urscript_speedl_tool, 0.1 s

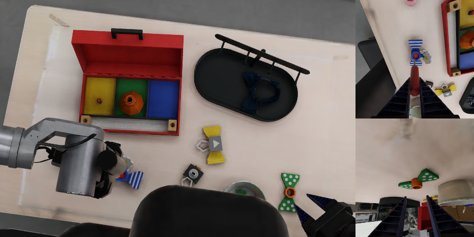R 325 1165 -3, -37 79 48, -79 0 -61, 41. L -151 1049 65, 2 100 -1, 29 1 96, 18. Camera 1222, 0 98 18, 100 0 0

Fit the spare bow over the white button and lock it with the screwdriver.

speedl(in_tool([0.000, 0.011, 0.083, 0.00, 0.00, 0.00]), a=5) # right
rq_move(151) # right
speedl(in_tool([0.000, 0.000, 0.000, 0.00, 0.00, 0.00]), a=5) # left
rq_move(255) # left
